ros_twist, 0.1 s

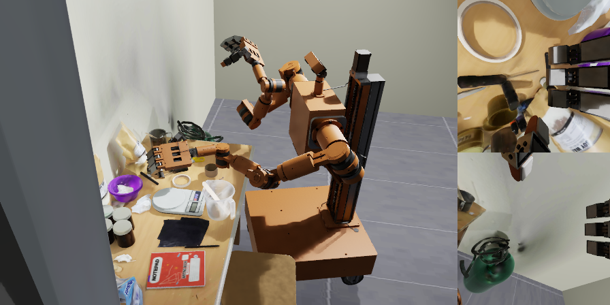R 379 -403 416, 77 -3 -64, 33 87 36, 114, tips -129 -30 147, -227 -163 111, -203 -195 109, -175 -220 96. L 733 16 105, 8 -64 -76, 57 66 -49, 32, tips -134 63 126, -129 101 125, -104 127 125, -79 150 112. Camera 580 1623 1223, -9 -82 -56, -99 10 0

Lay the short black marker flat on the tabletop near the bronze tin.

right_twist: {linear: {x: 0.000, y: 0.000, z: 0.000}, angular: {x: 0.00, y: 0.00, z: 0.00}}
right_gripper: {position: 0.114}
right_thumb: {thumb_x: 0.000, thumb_y: 0.000, thumb_z: 0.000}
right_index: {index_x: 0.000, index_y: 0.000, index_z: 0.000}
right_middle: {middle_x: 0.000, middle_y: 0.000, middle_z: 0.000}
right_ring: {ring_x: 0.000, ring_y: 0.000, ring_z: 0.000}
left_twist: {linear: {x: 0.072, y: 0.093, z: -0.125}, angular: {x: 1.35, y: 0.18, z: -0.26}}
left_gripper: {position: 0.031}
left_thumb: {thumb_x: 0.000, thumb_y: 0.000, thumb_z: 0.000}
left_index: {index_x: 0.000, index_y: 0.000, index_z: 0.000}
left_middle: {middle_x: 0.000, middle_y: 0.000, middle_z: 0.000}
left_ring: {ring_x: 0.000, ring_y: 0.000, ring_z: 0.000}
